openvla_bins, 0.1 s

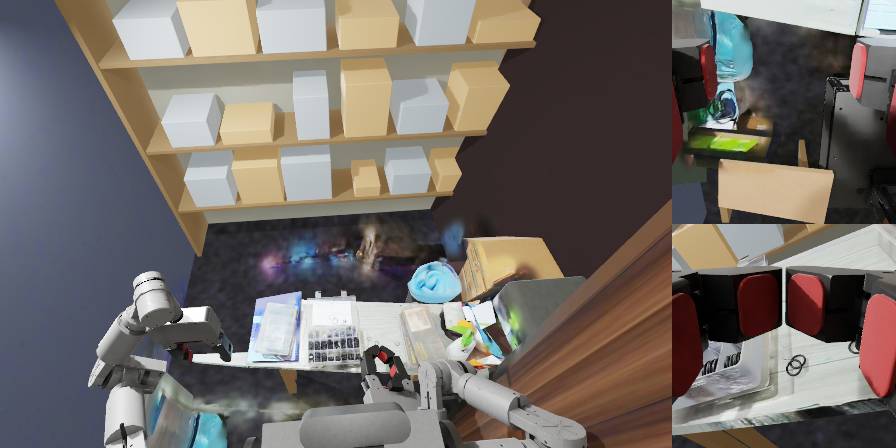R 142 433 1201, -15 -50 85, 92 25 31, 2. L -416 428 1116, 1 65 76, 100 -3 1, 106. Camera 1266, -2 -65 -76

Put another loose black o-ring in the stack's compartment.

132 130 132 136 136 124 6 128 128 128 128 128 128 255
